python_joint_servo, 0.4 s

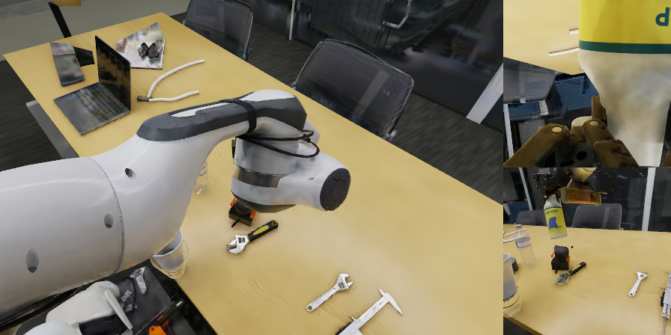R joints 8 -12 -6 -130 71 116 -101, 528 213 297, 21 87 -45, -94 31 16, 36. Camera 182 -212 805, 43 51 -75, 76 -65 0
arm.servo_j([0.138, -0.203, -0.097, -2.269, 1.243, 2.025, -1.764])
arm.gripper.move(0.036)

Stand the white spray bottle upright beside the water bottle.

arm.servo_j([0.187, -0.272, -0.139, -2.480, 1.487, 1.861, -2.138])
arm.gripper.move(0.000)
